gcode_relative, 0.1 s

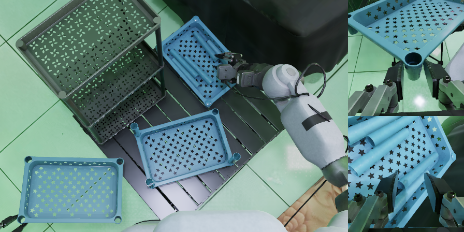R 591 -95 84, 52 47 -72, 82 -2 58, 36. L 94 458 191, 53 -55 -64, -71 -70 1, 24. Camera 103 47 1340, 24 0 -97, -1 -100 0

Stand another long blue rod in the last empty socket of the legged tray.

T1 G91 G1 X10.7 Y4.7 Z-0.6 A2.0 B2.0 C-3.2 S38.0
T2 G91 G1 X0.0 Y0.0 Z0.0 A0.0 B0.0 C0.0 S0.0
